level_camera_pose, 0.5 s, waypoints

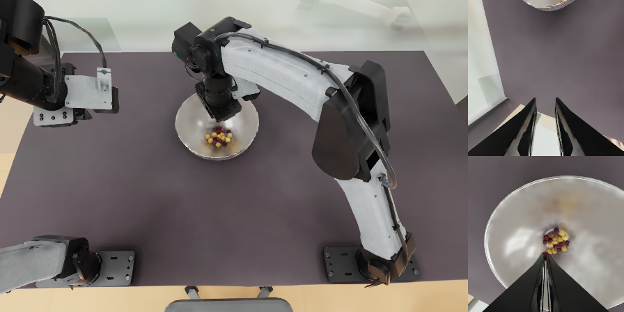R -35 523 381, -5 99 16, 51 16 -84, 7. L -293 408 310, 2 93 37, 9 37 -93, 29. Camera 617, 1 89 45, 100 -1 0
R491631345495599516551516416007 L427602327502593537509537407029

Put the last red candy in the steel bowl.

R486641344498599514551513415007 L427602328502593537509537407030
